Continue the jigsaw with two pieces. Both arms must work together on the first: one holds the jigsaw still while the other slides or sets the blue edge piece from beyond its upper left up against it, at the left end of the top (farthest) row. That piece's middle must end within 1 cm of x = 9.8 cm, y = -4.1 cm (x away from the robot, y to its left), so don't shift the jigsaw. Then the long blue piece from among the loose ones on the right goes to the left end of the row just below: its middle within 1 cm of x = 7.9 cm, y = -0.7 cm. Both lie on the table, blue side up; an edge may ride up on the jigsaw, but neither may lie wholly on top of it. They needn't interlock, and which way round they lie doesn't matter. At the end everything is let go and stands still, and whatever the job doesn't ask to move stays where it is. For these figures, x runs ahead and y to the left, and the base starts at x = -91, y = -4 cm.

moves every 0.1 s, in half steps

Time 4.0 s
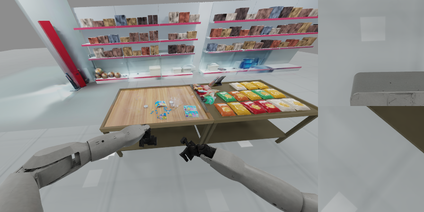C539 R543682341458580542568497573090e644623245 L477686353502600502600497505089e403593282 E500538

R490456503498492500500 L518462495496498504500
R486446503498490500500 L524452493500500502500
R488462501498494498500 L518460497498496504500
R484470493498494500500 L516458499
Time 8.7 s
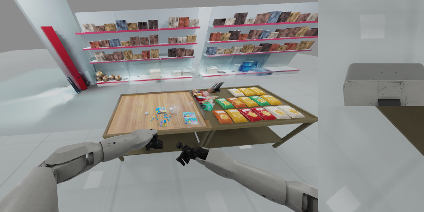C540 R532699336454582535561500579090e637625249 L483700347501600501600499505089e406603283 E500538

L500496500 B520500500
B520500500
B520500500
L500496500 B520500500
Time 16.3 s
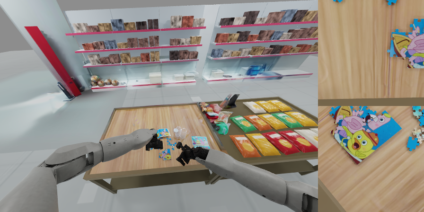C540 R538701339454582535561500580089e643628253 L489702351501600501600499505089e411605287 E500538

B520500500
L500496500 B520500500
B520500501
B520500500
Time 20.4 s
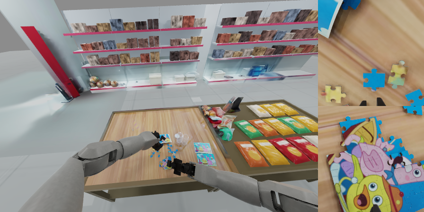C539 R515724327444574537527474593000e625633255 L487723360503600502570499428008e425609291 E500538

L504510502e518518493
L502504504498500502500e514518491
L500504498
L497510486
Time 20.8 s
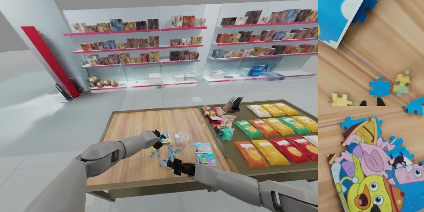C539 R514725327444574537527474593000e625633255 L487723362502600502570500428008e427611291 E500538

L498504492
hold
hold
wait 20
L500508494500500502500
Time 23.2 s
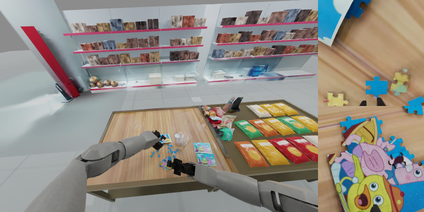C539 R514725327444574537527474593000e625633255 L487724361502600501570500428008e428612290 E500538

L500516490
L503516488498500502500
L505516488
L504514496
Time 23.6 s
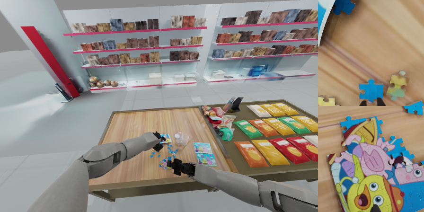C539 R514725327444574537527474593000e625633255 L487727360501600500570500429008e429613290 E500538

L502514498
L500514496
L502514496
L502514498e513518487
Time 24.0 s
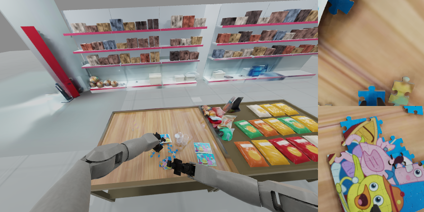C539 R514725327444574537527474593000e625633255 L487730360500600500570500429008e431614290 E500538

L502508498e509516488
L502506492
L500504490
L500500496
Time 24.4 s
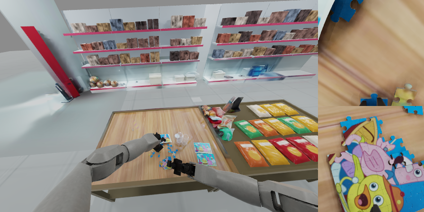C539 R514725327444574537527474593000e625633255 L487730360501600501570500429008e432616288 E500538

L502500496
L502500496
L502500496
L502500496
L502500496
L500500496
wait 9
L498498504
L496498510
L495498516
L493498520
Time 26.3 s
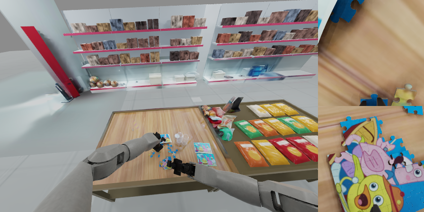C539 R514725327444574537527474593000e625633255 L487731360501600498571497429008e433616289 E500538

L493498522
L493498524506502502500e512506497
L491498528506502504500e514506497
L489500518
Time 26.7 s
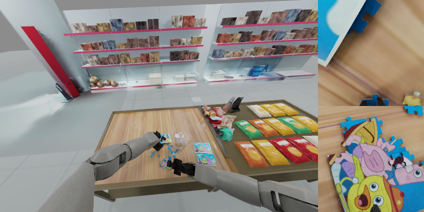C539 R514725327444574537527474593000e625633255 L487731363501600498570497429008e435617289 E500538

L489498514
L489498512
L491498512506502502500
L489498512506502502500
L491498514506502502500
L491498512
L491498512
L489498512
L493498512
L489498516
L485498517
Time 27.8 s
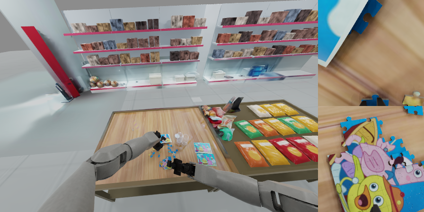C539 R514725327444574537527474593000e625633255 L487731363501600497570497429008e436617289 E500538

L483498517
L483498517506502502500
L485498517506502502500
L485498517506500502500
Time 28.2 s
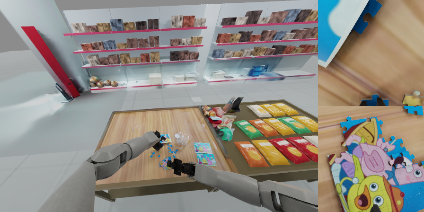C539 R514725327444574537527474593000e625633255 L487731363502600496570496429008e436616290 E500538

L485498515508500504500
L485498515508502504500
L485498513506502504500
L487498513
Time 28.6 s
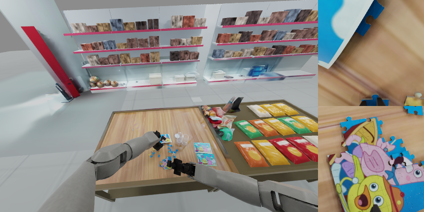C539 R514725327444574537527474593000e625633255 L487731363502600497570497429008e436617290 E500538

L487498513
L487498513506500502500
L487496511506500502500
L491498512506502502500
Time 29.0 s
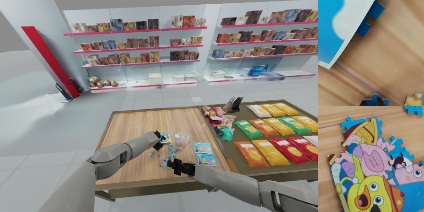C539 R514725327444574537527474593000e625633255 L487731363502600497570497429008e436617290 E500538

L491498512
L492492510
L492486510
L491474512504500502510
L489464512502498502510e479474511
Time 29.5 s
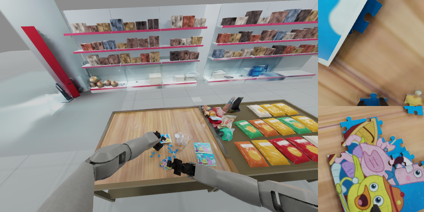C539 R514725327444574537527474593000e625633255 L487730362501600498569498428014e434616290 E500538

L491456516502498502524
L495448524504500502519
L496452536506500500511
L496464534506500500500
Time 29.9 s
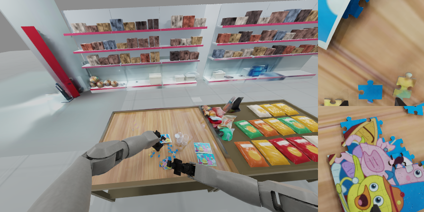C539 R514725327444574537527474593000e625633255 L487726362500600498570498428035e431611292 E500538

L497476524
L495482518
L495484516
L495484516
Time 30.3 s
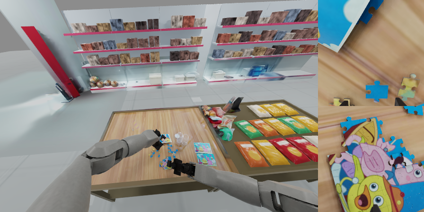C539 R514725327444574537527474593000e625633255 L487725363500600499570499428035e431611293 E500538

L497486514
L498490508
L500492506
L500494504
L500494504
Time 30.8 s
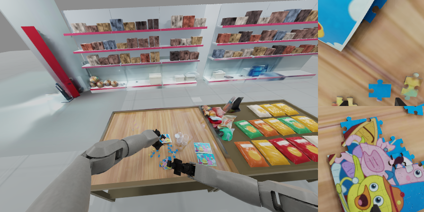C539 R514725327444574537527474593000e625633255 L486725364500600499570499428035e431610293 E500538

L500496502
L500496502
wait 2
R498504500 L502502492
R496512498 L503508486
R496514498 L503514480500500498492
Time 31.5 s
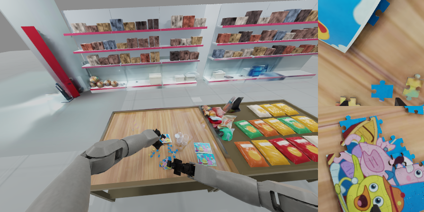C539 R514726327444574537527474593000e625633255 L486724364500600500570500428033e431611292 E500538

R494512496 L501516480500502498492
R496508496 L501518478498502498495e497522478
R496506498 L503516482e499524478
R498504500 L503516480
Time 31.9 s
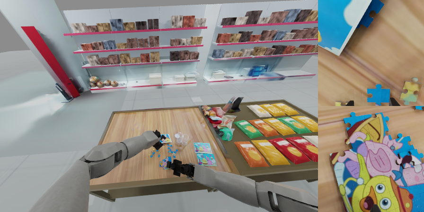C539 R514728327444574537527474593000e624634254 L487726363501600502569501427026e430614290 E500538

R500504498 L499518482
R500506496 L498516490
R502506496 L502514494
R502504496 L500508496
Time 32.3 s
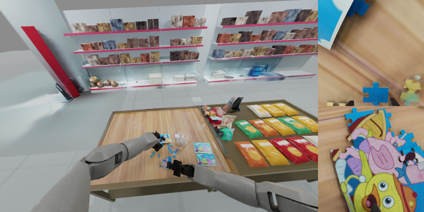C539 R514729326444574537527474593000e623634254 L486729361500600500569500428026e431615289 E500538

L506504494
L506502494
L504502496
L504502496
L502502496
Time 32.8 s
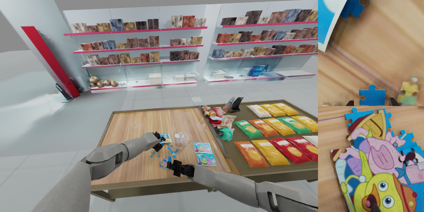C539 R514729326443574537527474593000e623634254 L486729361500600500569500428026e431615289 E500538

hold
hold
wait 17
L500502500
L502506502
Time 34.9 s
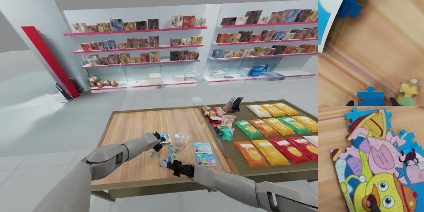C539 R514729326443574537527474593000e623634254 L486730361501600500569500428026e431615289 E500538

L502508502
L502508498
L502504496e504510490
Le502508490
